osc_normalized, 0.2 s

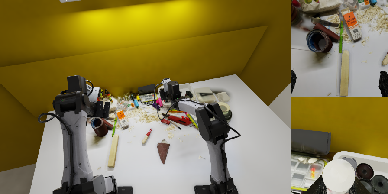R 588 -39 112, 85 27 -45, 34 -94 6, 26. L 275 295 306, 49 0 -87, -1 -100 0, 94. Camera -126 62 855, 66 2 -75, -1 -100 -3

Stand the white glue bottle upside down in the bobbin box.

[0.002, 0.004, -0.030, 0.000, 0.000, 0.000, 0.56, 0.000, 0.000, 0.000, 0.000, 0.000, 0.000, -1.00]
